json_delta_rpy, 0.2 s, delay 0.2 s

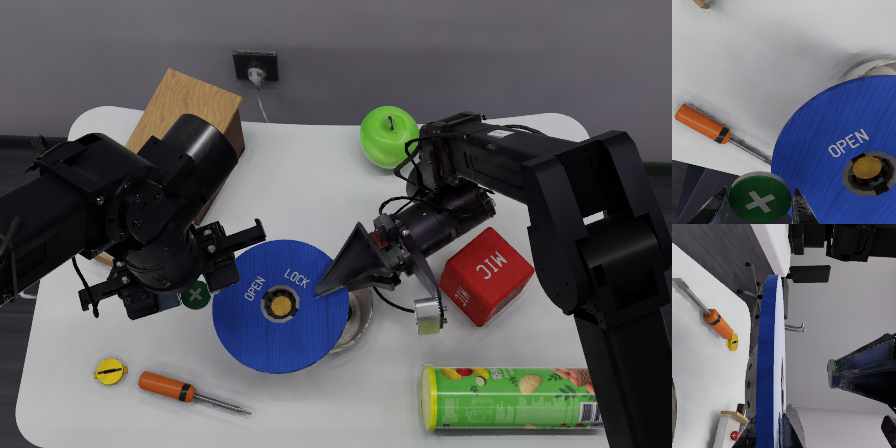R 289 -6 127, -51 85 -15, -5 14 99, 8. L 265 128 173, 6 -8 -100, 35 -93 9, 29. Camera 7 0 865, 43 -2 -90, 0 -100 2

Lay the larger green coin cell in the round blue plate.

{"right": {"grip": 0.00}, "left": {"position": {"x": 0.5, "y": -14.9, "z": 2.3}, "rotation": {"roll": -0.3, "pitch": -0.2, "yaw": -4.5}, "grip": 0.22}}
